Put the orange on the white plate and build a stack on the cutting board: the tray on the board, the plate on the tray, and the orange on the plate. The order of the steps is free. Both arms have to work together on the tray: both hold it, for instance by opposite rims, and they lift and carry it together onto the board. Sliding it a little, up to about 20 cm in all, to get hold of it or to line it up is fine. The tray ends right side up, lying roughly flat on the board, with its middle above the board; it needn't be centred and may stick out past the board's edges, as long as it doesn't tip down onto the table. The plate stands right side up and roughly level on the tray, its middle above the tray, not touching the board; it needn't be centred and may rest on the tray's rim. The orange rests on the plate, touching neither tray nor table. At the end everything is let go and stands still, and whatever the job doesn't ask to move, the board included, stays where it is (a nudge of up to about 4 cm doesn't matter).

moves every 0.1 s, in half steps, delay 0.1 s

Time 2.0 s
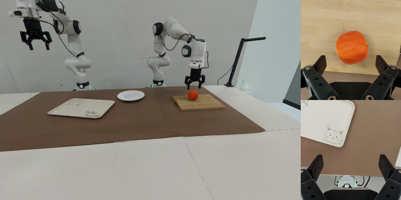C523 R329515475500600499401499485088e318471592 L580587500501600503402501481087e530476599

L500496497494502503500
L500496497494502503500
L500496497494502503500
L500496497494502503500
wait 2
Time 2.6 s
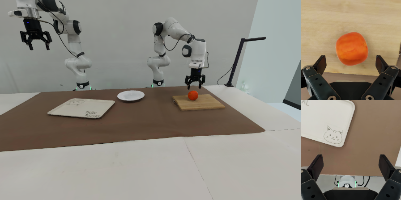C523 R329515475500600499401499485088e318471592 L580587500500600501402501481087e530476599

L496498504
L494498503
L494496503
L494496503
